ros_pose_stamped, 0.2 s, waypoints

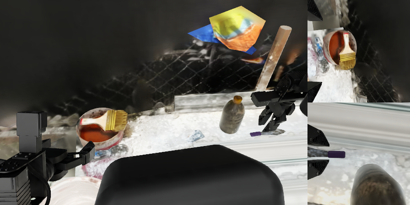R 523 -436 61, 6 9 -99, 99 10 7, 28. L 373 226 269, 81 -12 -58, -16 -99 -2, 108. Camera 6 19 771, 70 -3 -71, -8 -100 -4
right_pose: {position: {x: 0.5231, y: -0.4364, z: 0.0614}, orientation: {x: -0.670, y: -0.741, z: -0.052, w: 0.009}}
right_gripper: {position: 0.0278}
left_pose: {position: {x: 0.3733, y: 0.2265, z: 0.2694}, orientation: {x: 0.885, y: -0.076, z: 0.458, w: 0.029}}
left_gripper: {position: 0.1080}

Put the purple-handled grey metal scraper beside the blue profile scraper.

right_pose: {position: {x: 0.5241, y: -0.4334, z: 0.0534}, orientation: {x: -0.672, y: -0.739, z: -0.051, w: 0.016}}
right_gripper: {position: 0.0270}
